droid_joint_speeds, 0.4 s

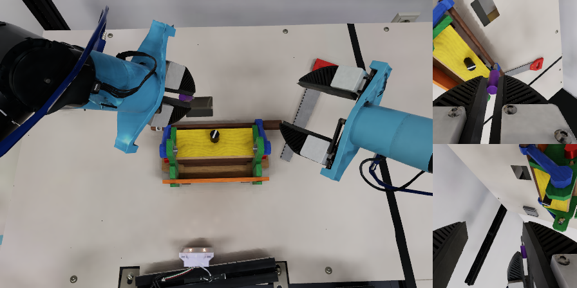R joints -11 69 -43 64 50 59, 316 -165 200, 59 60 -55, -81 41 -42, 60. L joints -35 92 -85 -12 56 -90, 329 8 212, 34 -44 -83, 77 -37 51, 11. Camera 105 -31 619, 34 -1 -94, -3 -100 0

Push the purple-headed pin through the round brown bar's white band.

[0.00, 0.00, 0.00, 0.00, 0.00, 0.01, 0.36, -0.07, -0.07, 0.42, 0.43, -0.19, -0.21, 1.00]
